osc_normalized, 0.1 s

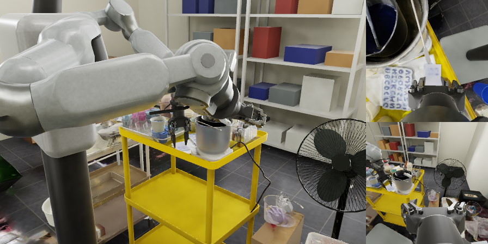R 297 -447 274, 76 31 -57, 40 -92 3, 89. L 461 3 13, -3 -10 -99, -97 26 0, 50. Camera -266 -900 536, 60 73 -34, 77 -63 0

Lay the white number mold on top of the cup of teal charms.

[0.000, 0.000, 0.000, 0.000, 0.000, 0.000, -1.00, 0.069, 0.003, 0.038, -0.021, 0.001, -0.057, -0.01]
